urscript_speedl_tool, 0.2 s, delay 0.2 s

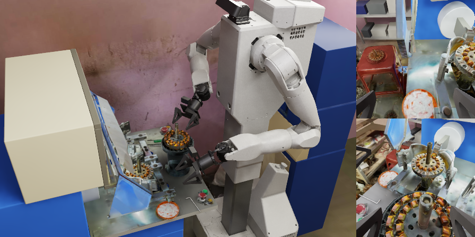R 12 1101 1556, -55 42 -72, -80 1 61, 79. L 15 1161 1265, -88 37 -32, -34 0 94, 90. Camera 1374, 0 56 83, 100 0 0

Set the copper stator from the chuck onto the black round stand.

speedl(in_tool([-0.007, -0.008, -0.032, 0.04, -0.02, 0.02]), a=5) # right
rq_move(28) # right
speedl(in_tool([0.000, 0.000, 0.000, 0.00, 0.00, 0.00]), a=5) # left
rq_move(2) # left
